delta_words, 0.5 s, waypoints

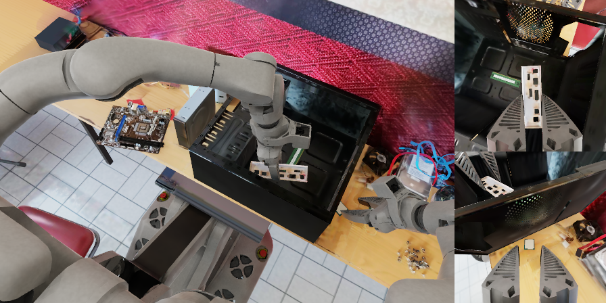R 367 892 348, -27 87 42, 83 -1 55, 58. L 147 841 446, 21 98 -2, -18 2 -98, 46. Camera 957, 0 86 51, 100 0 0

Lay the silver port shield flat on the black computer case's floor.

R right 0 open 1 L right 6 down 58 near 8 tipnear 1 tipleft 2 close 5
